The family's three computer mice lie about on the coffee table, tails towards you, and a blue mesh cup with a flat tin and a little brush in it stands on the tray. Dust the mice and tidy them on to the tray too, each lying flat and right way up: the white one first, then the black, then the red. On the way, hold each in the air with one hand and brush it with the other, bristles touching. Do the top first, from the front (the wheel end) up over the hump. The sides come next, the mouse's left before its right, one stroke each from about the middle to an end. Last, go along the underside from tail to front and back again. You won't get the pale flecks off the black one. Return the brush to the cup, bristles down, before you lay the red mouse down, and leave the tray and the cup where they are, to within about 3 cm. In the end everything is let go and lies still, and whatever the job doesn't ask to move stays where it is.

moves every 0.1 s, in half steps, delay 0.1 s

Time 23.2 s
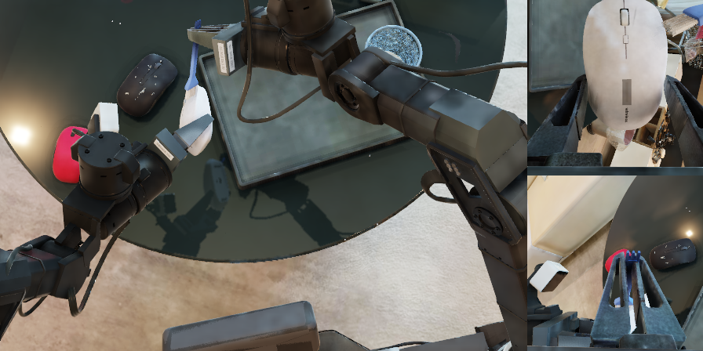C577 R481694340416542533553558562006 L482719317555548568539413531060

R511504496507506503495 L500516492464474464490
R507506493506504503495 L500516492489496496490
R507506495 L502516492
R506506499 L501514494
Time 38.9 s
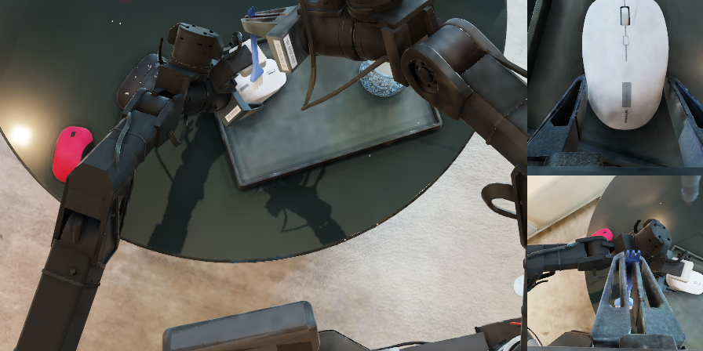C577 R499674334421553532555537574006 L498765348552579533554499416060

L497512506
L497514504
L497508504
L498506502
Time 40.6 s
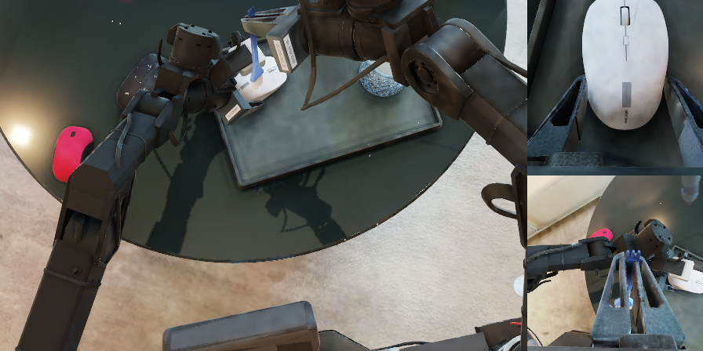C577 R499674334421553532555537574006 L498766350553577534554500416060

L498502498500500500513
L502494502
L502494502
L502494502
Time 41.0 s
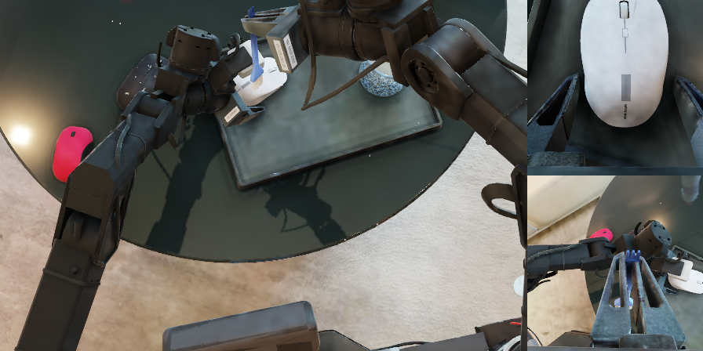C577 R499674334421553532555537574006 L497767349553578534554500416074

L502494502
L502474500
L502454500
L491418502500492500500
L485398505502484498500
L461422501504482499500
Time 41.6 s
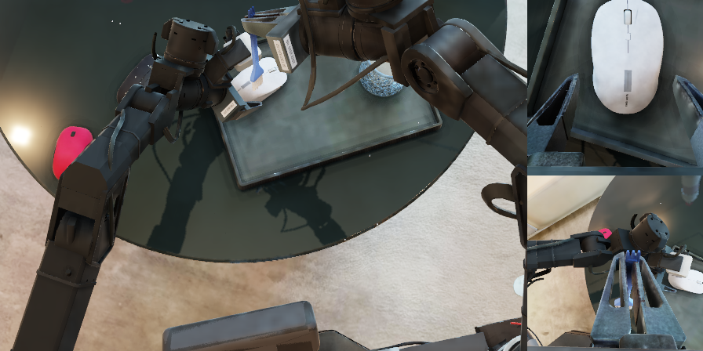C577 R499674334421553532555537574006 L495759349551579535558499418075

L442462493502482498500
L433496487496482499500
L425510487496480501500
L427506490500480500500
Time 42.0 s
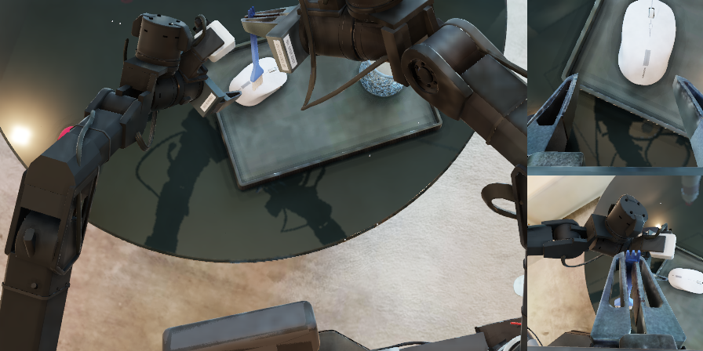C577 R499674334421553532555537574006 L485751349547578543567500426075

L432500491500482498500
L430502492500482498500
L430504492500482500500
L434504493498482500500
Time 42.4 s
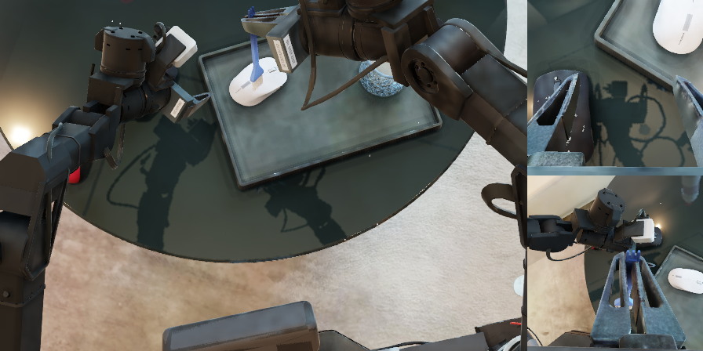C577 R499674334421553532555537574006 L472752347541577548576500435075

L458500496500488500500
L466498497500492500500
L468500496500494498500
L468500498500494498500
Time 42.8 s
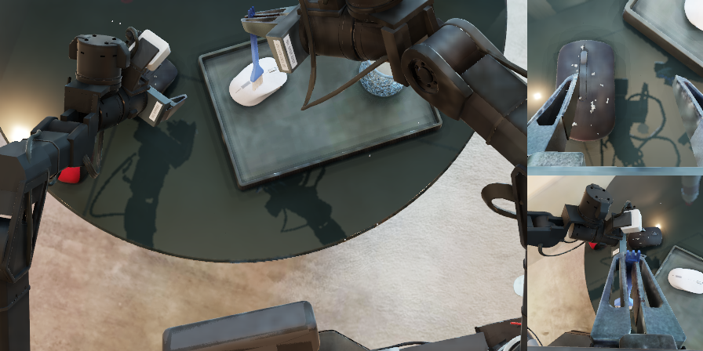C577 R499674334421553532555537574006 L464752346537578551580500440075

L470500498500494498500
L480498498
L484496499500496498500
L484496501
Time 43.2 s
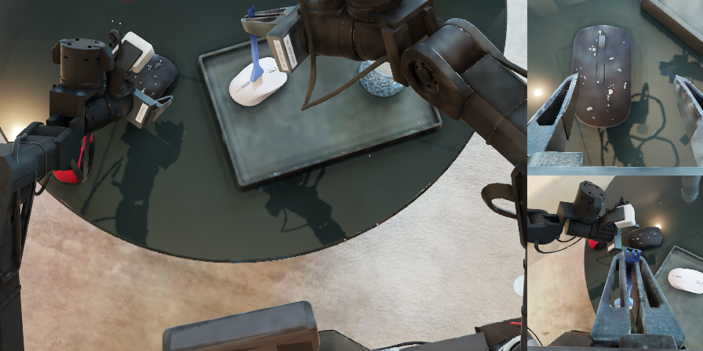C577 R499674334421553532555537574006 L458753346535578552583500444075

L485496501502496498500
L484498501
L488498498
L492498498
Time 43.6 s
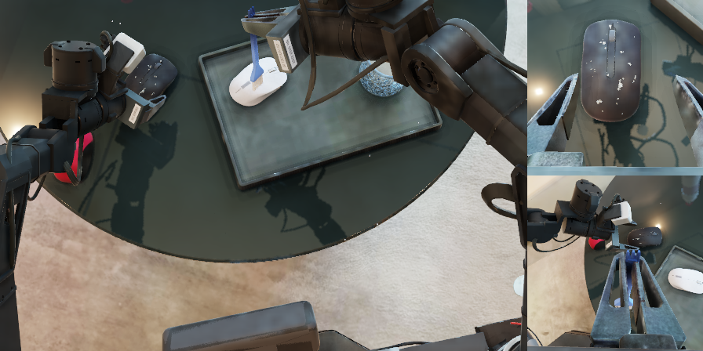C577 R499674334421553532555537574006 L455753346534577553584500445075

L498496502
L502496502
L502496502
L500496502
L500496502
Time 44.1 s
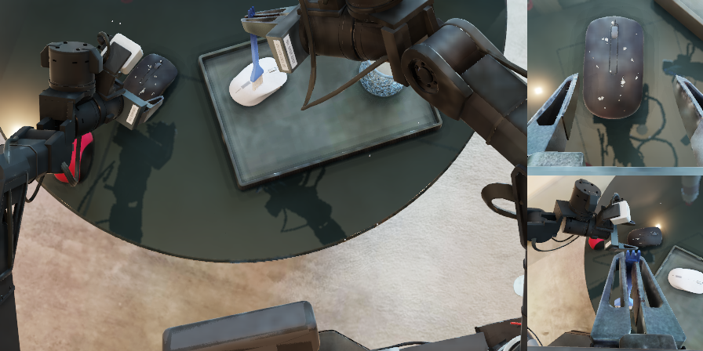C577 R499674334421553532555537574006 L454753345535577553584500445075

hold
hold
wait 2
R475514493 L495514507500498500511
R450530486 L489526512500500500511
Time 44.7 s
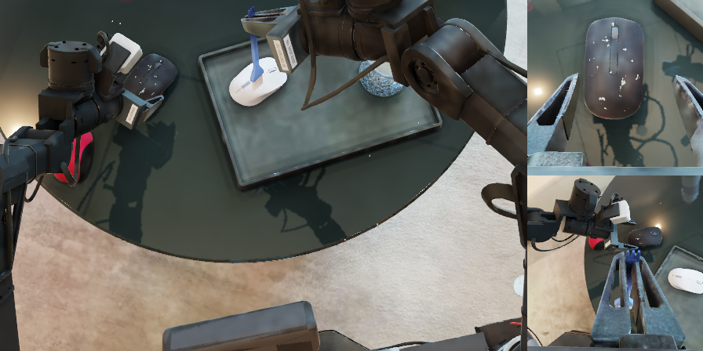C577 R499674335421552533556537574006 L454753346535577554584500446077

R443534479 L489532514498500502505
R443542479 L493542507
R445538481 L497540504
R447534479 L500540500
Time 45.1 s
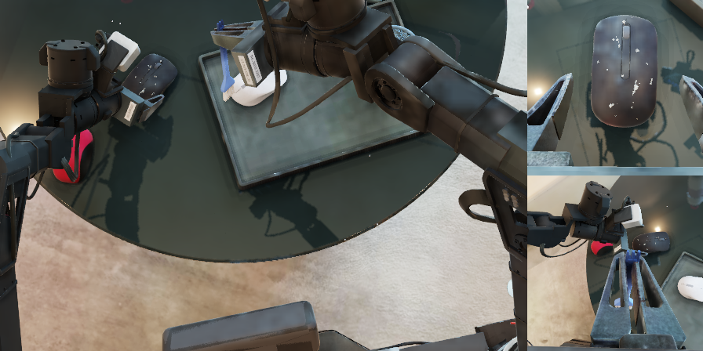C577 R489679332421552534556537574006 L453758348535577554584500446085

R466524485 L498526498
R474518489 L500522498
R473516491 L500522500
R472514488 L498524498
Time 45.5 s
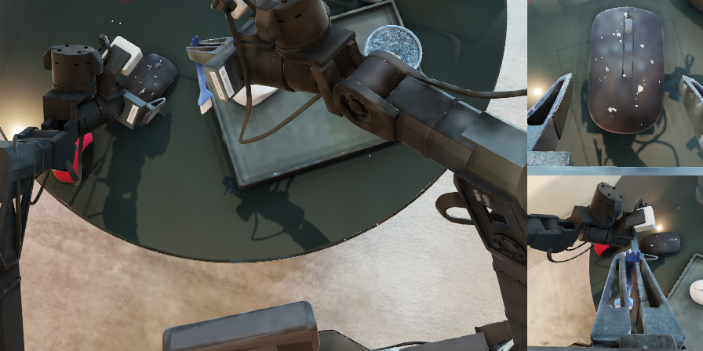C577 R483684330422553533556537574006 L453761348535577554584500446085

R477514491 L499524496
R481514492 L498518498
R483510493 L500516498
R483506493 L499516496
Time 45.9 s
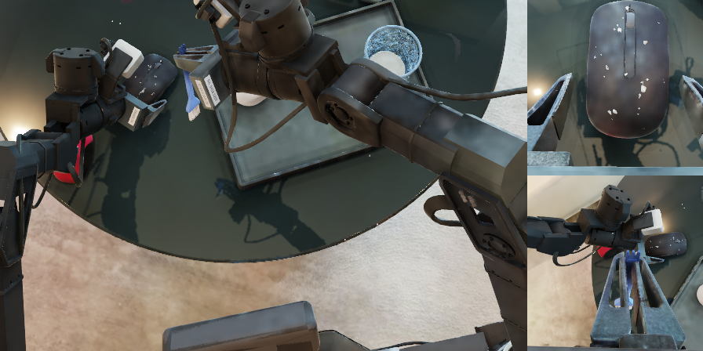C577 R479686329421552533556537574006 L453764348535577554584500446085

R483506495 L498516498
R485508495 L498516498
R489506496 L501514496
R493502497 L500510498
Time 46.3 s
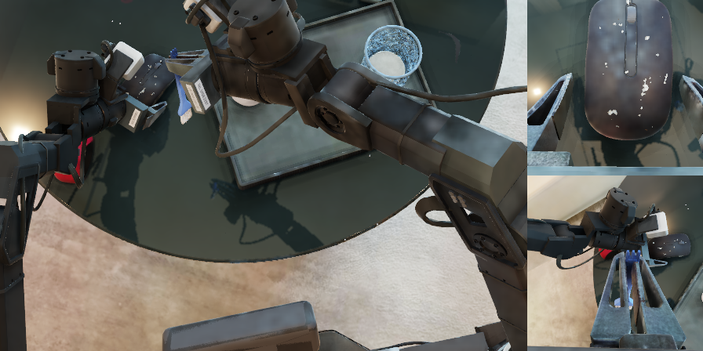C577 R476687328421552533556537575006 L453766348535577554584500446085

R496500497 L500506498
R497500495 L500506498
R497500495 L500506498
R496500497 L501506496
L500506498
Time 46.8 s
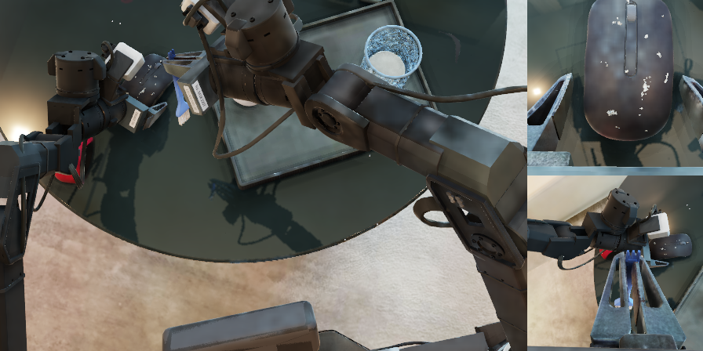C577 R475688328421552533555537575006 L453767348535577554584500446085

hold
hold
hold
hold
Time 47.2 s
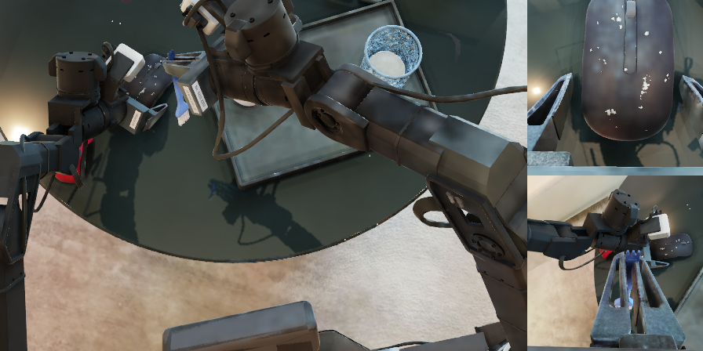C577 R475688328421552533555537575006 L453767348535577553584500446085

hold
L500498500502500500460
L500498500500500498460
L500500498500500498460
L498500500500500500460
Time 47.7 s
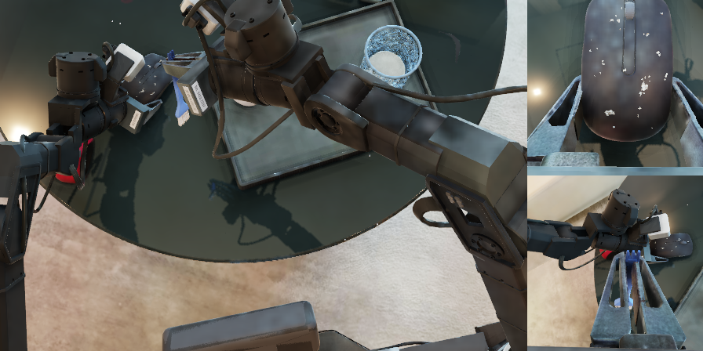C577 R475688328421552533555537575006 L453767348535577554584500446062

L498500500500500500460
L500498500500500500460
L500476500
L500452500
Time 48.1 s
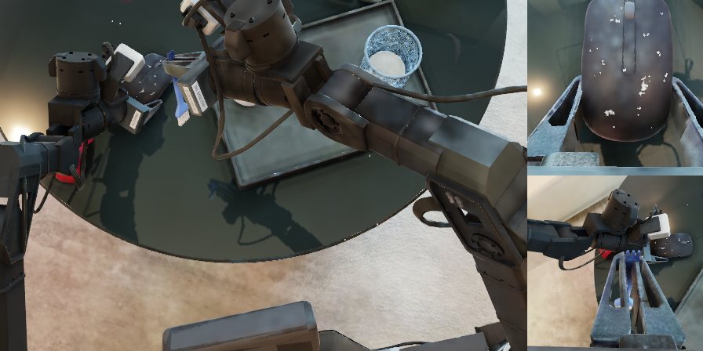C577 R475688328421552532555537575006 L453767348535577553584500446062

L514418489504498491490
L529394479510496482490
L545398458510496478490
L558412442510496478490
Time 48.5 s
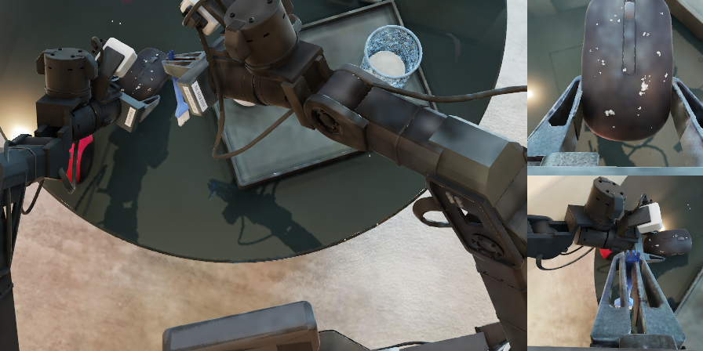C577 R475688328421552533555537575006 L455753344539573556585494448062

L566426431507498477490
L567430429507498475490
L564426433509496475490
L564426431509496477490
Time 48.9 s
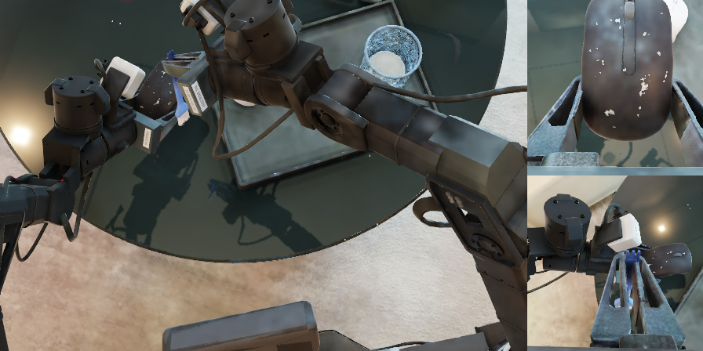C577 R475688328421552533555537575006 L467738332548563561586482452062

L564426431509498477490
L562426431509498477490
L550440444507498487490
L541452457505500495490
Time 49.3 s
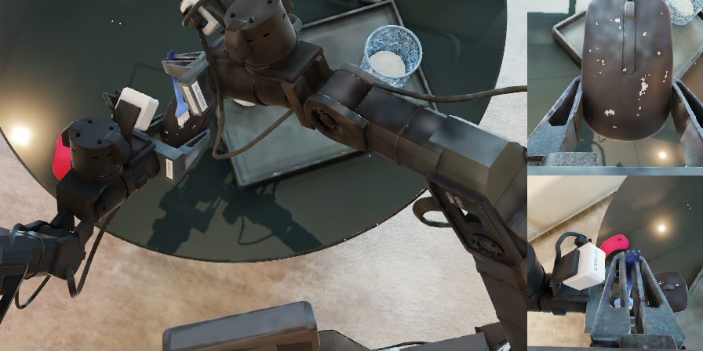C577 R475688328421552533555537575006 L478725320554553566584471454062

L522472480
L510484492
L502496498
L502496500
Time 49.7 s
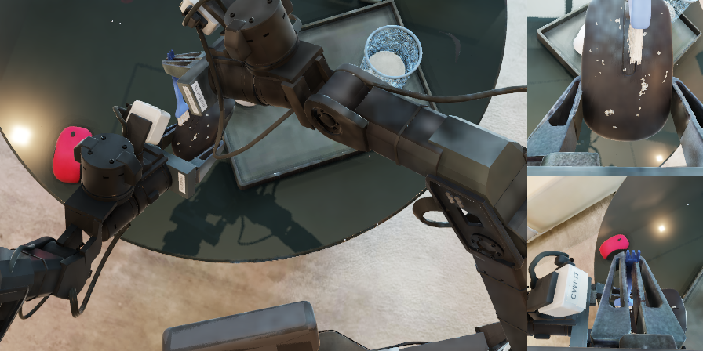C577 R475688328421552533555537575006 L482721316555551566583471453062

L502494500
L502496500
L500496500
L500496502
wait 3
R511500514
R521500531
R531504549
R534506554
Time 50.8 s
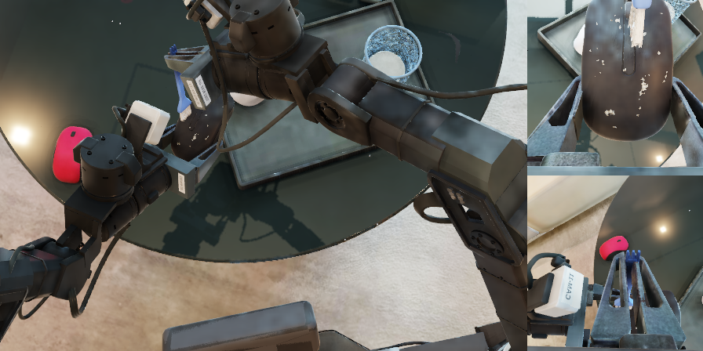C577 R476687329420552532554538575006 L482721316555551566583471453062

R530506547
R520504532
R515512519
R512520511
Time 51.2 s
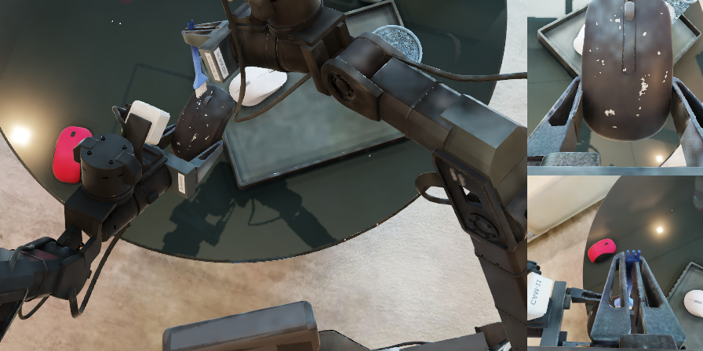C577 R481688337421552533555537575006 L482721316555551566583471453062

R513522509
R513518507
R513516507
R513518507
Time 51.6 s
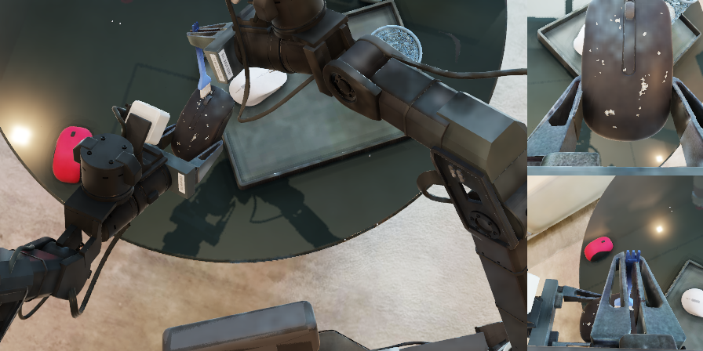C577 R482691338421552532555537574006 L482721316555551566583471453062

R513518509
R511514506
R509510504
R509508504
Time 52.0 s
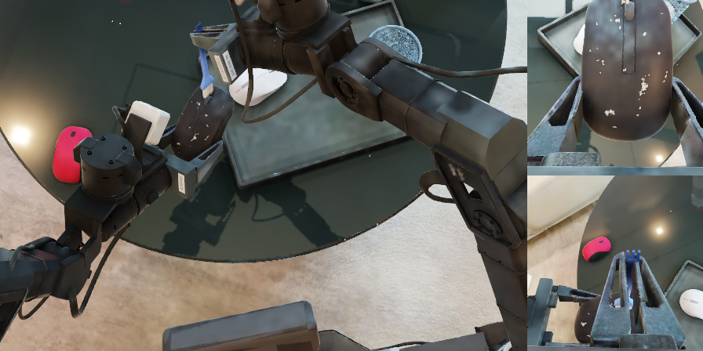C577 R483693339421551533555537575006 L482721316555551566583471453062

R507506505
R507506505
R507506503
R504506501
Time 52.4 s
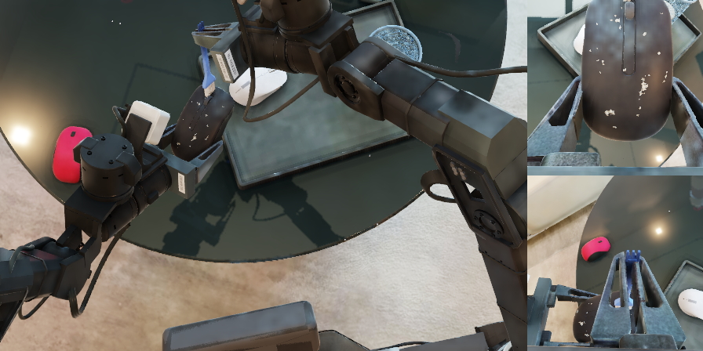C577 R483693339421551533555537575006 L482721316555551566583471453062

R502504500
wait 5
R498498498
R495494495
R489494486
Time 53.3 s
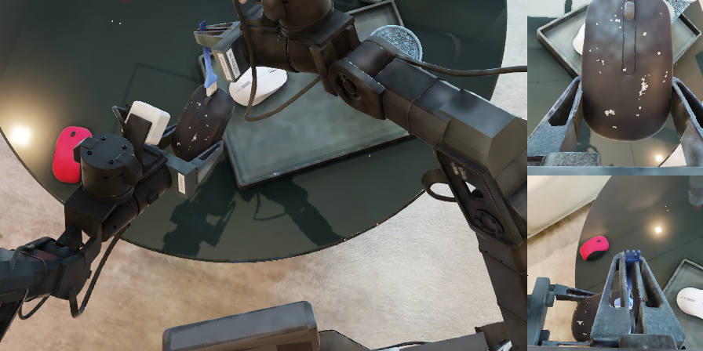C577 R484693339421552533555537575006 L482721316555551566583471453062

R484492477
R476492465
R470492455
R470496453
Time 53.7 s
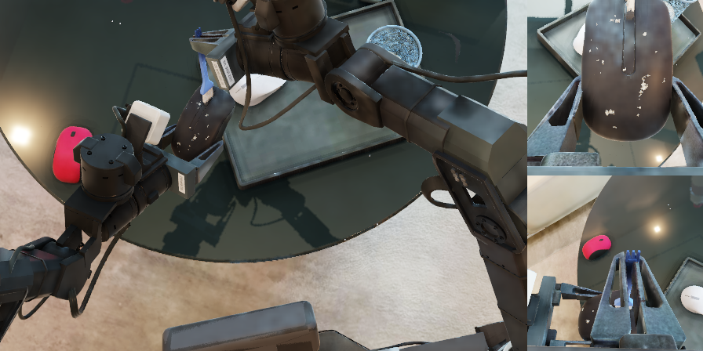C577 R482692337422552534556536574006 L482721316555551566583471453062

R471498451
R471502450
R472508448
R475514450
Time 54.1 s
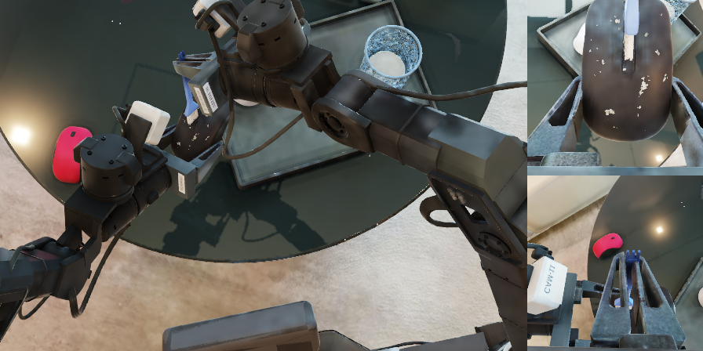C577 R477692328421551534556537574006 L482721316555551566583471453062

R479518451
R483486474
R485454495
R504452523495502505495 L500500500524524531490
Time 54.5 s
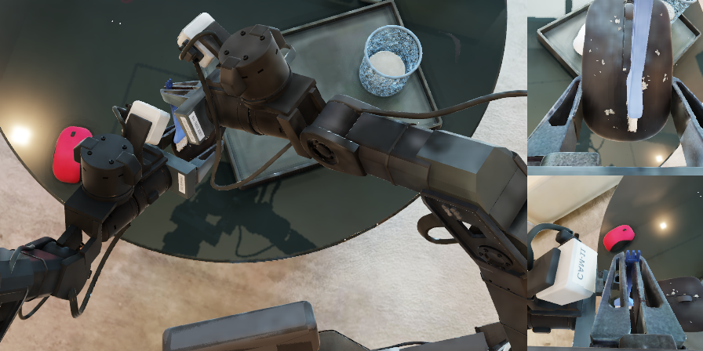C577 R474694321422554531556537574006 L482720316555550567583471453062

R523460539491504513495 L499506496549548565490
R541476549489508512495 L499508496555554572490
R545480550489508512495 L499508496555552572490
R543482543489506512495 L499508496555552572490
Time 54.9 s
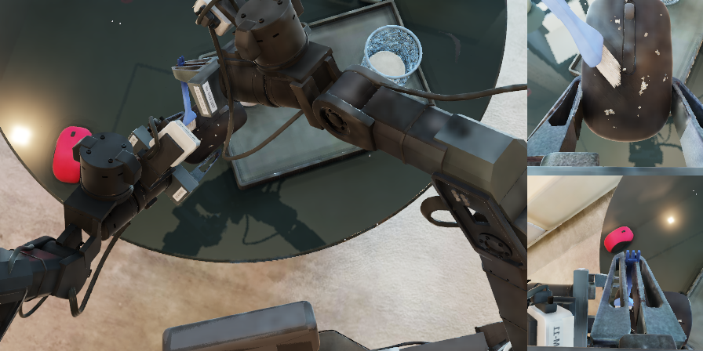C577 R479691328421553529556545570006 L482720316555550567563527427062

R545486541492508511495 L501508496555554572490
R540496534492506511495 L501508496555554572490
R533506527490506510495 L501508496552550567490
R520504520495504507495 L499508494531530541490
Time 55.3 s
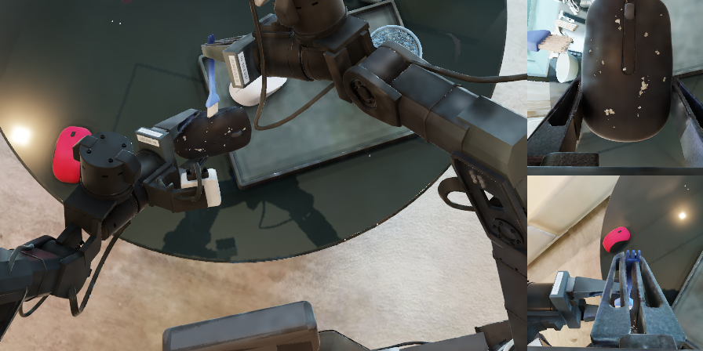C577 R487691334419552527555554563006 L482720316555550567504578438062

R503508505 L499508494506508511490
R493508495 L499510494
R492512490 L499510494
R490506490 L499510494
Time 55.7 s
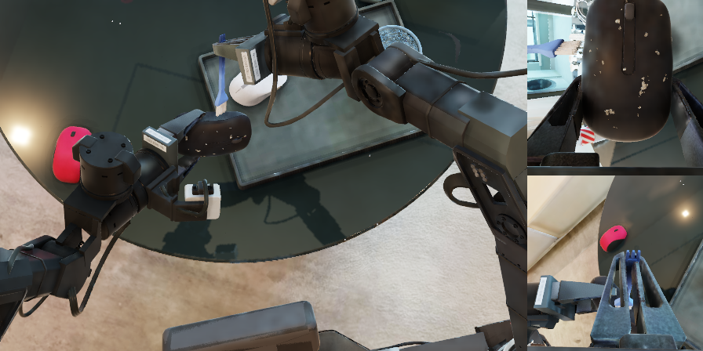C577 R489695336418551527556556561006 L482719316555550567491584446062

R488502489 L499510494
R490500490 L499508496
R489502492 L500504498
R490502490
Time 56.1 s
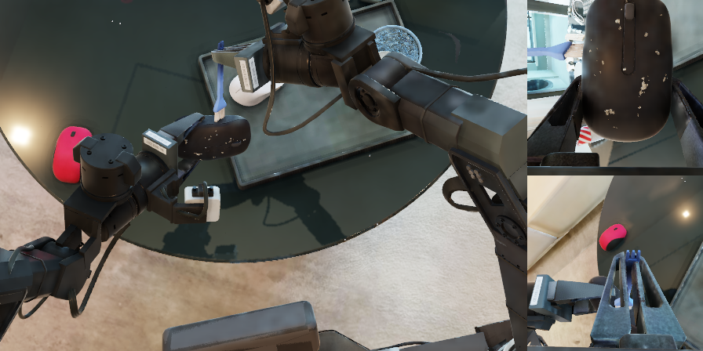C577 R489698335418550527555556562006 L482720315555551566490583445062

R490500490
R489496492
R489494492
R491494492
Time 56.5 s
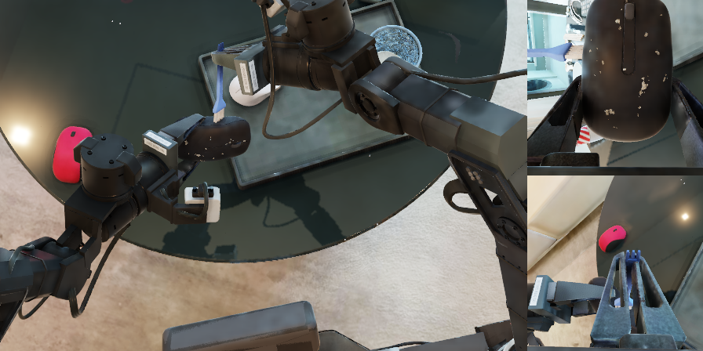C577 R488698334418550528555556562006 L482721315555552566490582444062

R491494492
R491494492
R493494495
R495496495
R497498495
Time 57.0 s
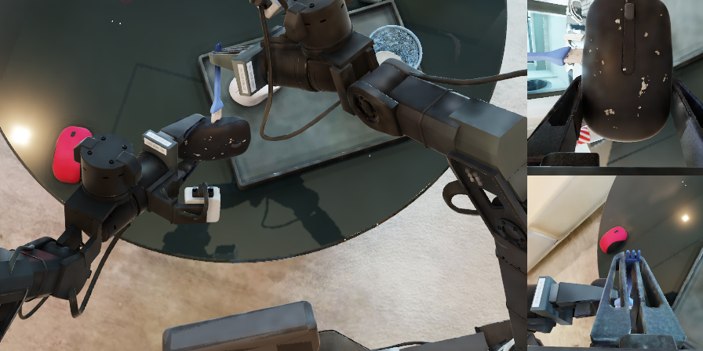C577 R488698334418549529555556562006 L482721315555552566490582444062

R496498497
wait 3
R506500501
R510500502
R522502504
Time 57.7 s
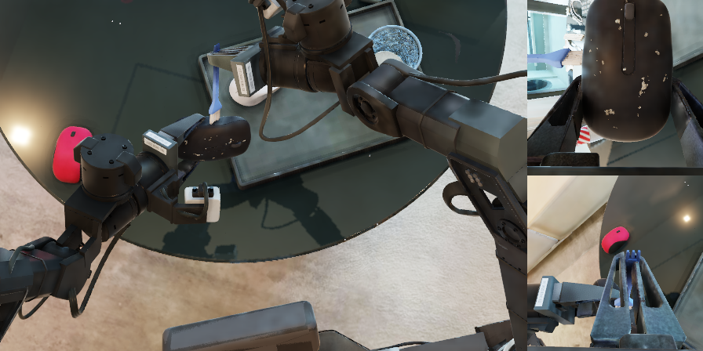C577 R487697333417549528554556563006 L482721315555552566490582444062

R531506508
R537508509
R540510512
R540510512
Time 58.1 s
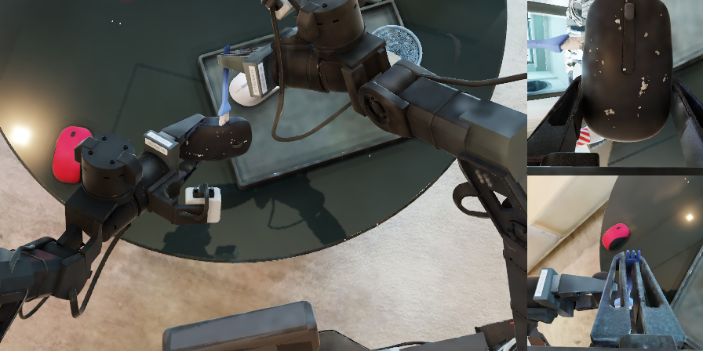C577 R490697333417548527553557563006 L483721315555551566490582444062

R538510512
R535512509
R533516507
R529494518
